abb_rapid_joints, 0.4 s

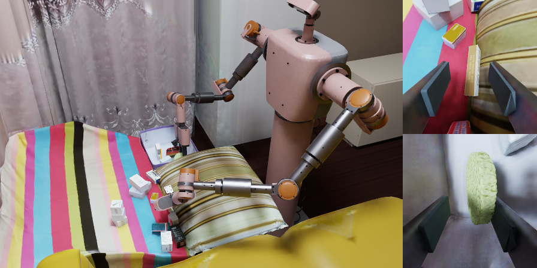R joints 121 -75 -105 -77 37 97 14, 448 -257 -33, 6 29 -96, 1 -96 -29, 42. L joints -137 -81 139 -53 -78 63 65, 631 134 63, 5 -69 -72, -99 -11 3, 43. Camera 863 1184 1122, -28 -78 -56, -94 33 0
T_ROB_R: MoveAbsJ [121.1,-75.4,-104.9,-76.8,36.7,97.2,14.2], vmax, fine, tool0;
T_ROB_R: g_MoveTo 42.2;
T_ROB_L: MoveAbsJ [-136.6,-81.3,138.7,-52.7,-77.8,63.2,65.3], vmax, fine, tool0;
T_ROB_L: g_MoveTo 43.0;

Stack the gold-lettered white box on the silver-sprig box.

T_ROB_R: MoveAbsJ [123.8,-73.2,-104.1,-87.3,37.9,100.4,12.2], vmax, fine, tool0;
T_ROB_R: g_MoveTo 41.3;
T_ROB_L: MoveAbsJ [-137.9,-86.7,138.9,-45.4,-76.9,61.1,67.7], vmax, fine, tool0;
T_ROB_L: g_MoveTo 41.5;
